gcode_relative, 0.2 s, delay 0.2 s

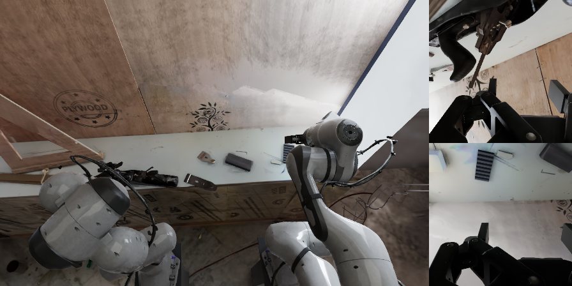R 351 -331 390, 49 2 -87, 2 100 3, 89. L 395 416 155, 68 -48 -55, 66 73 19, 68. Camera -154 20 1229, 52 -2 -85, -6 -100 -2

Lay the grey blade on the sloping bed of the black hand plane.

T2 G91 G1 X-0.4 Y-19.3 Z1.9 A3.2 B1.5 C-3.5 S68.3
